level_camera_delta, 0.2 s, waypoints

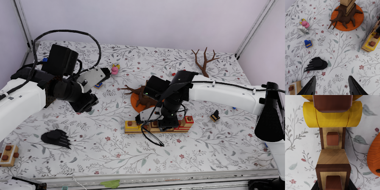R 179 657 393, 1 100 0, -10 0 99, 31. L -90 529 408, 39 78 50, 64 17 -75, 53. Camera 699, 12 77 63, 99 -15 0

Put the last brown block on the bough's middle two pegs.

R502510498499500499488 L500501500499501500499
